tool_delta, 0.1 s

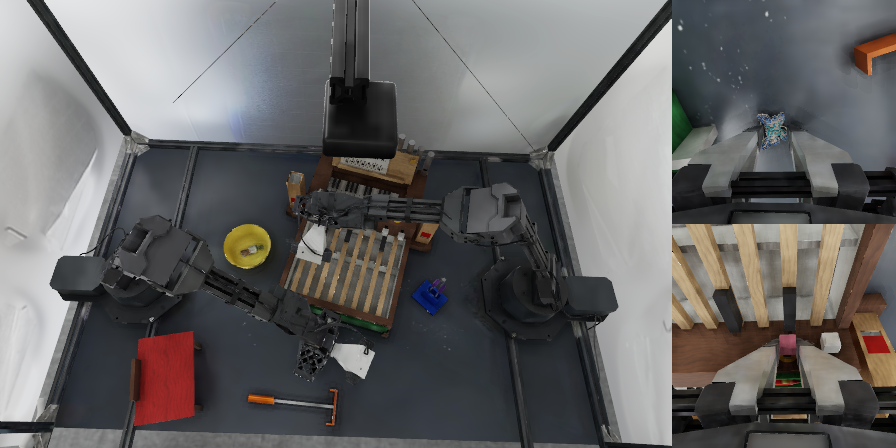R 2 900 457, 9 94 33, -96 0 27, 14. L -25 985 148, 0 100 0, -42 0 -91, 24. Camera 998, 2 90 43, 100 -2 0

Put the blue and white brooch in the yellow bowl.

R500499501500500500512 L500500500500500500476
